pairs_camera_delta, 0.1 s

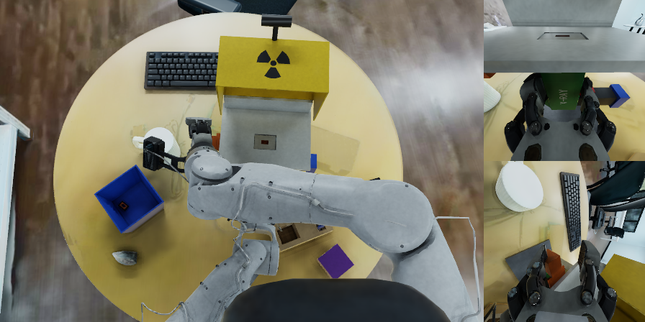R -109 -70 900, -22 -47 85, 13 -88 -46, 62. L 54 -11 946, 9 -94 33, 100 8 -4, 66. Camera 1030, 0 -33 -94

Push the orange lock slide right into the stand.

R: position x=+16 y=-1 z=+0 rotation rx=+0.2 ry=+0.3 rz=+0.0 grip=+1 | L: grip=-36
